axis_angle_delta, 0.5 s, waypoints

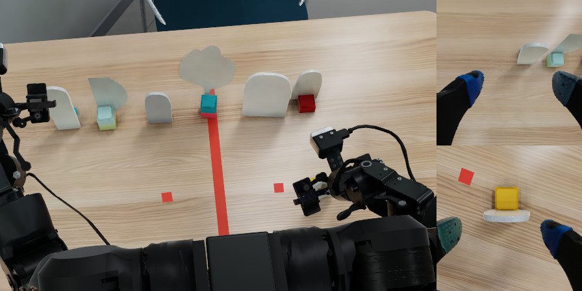R 257 -201 75, 38 13 -92, 29 -96 -1, 76. L 415 318 221, 67 -2 -74, -3 -100 0, 71. Camera -154 39 1120, 44 -5 -90, -11 -99 0

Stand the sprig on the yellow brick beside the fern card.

right position: 0.7 0.0 -0.9; rotation: -0.16 -0.90 0.42 0.8; gripper: 2.7
left rotation: 0.29 -0.77 0.57 0.1; gripper: 7.1
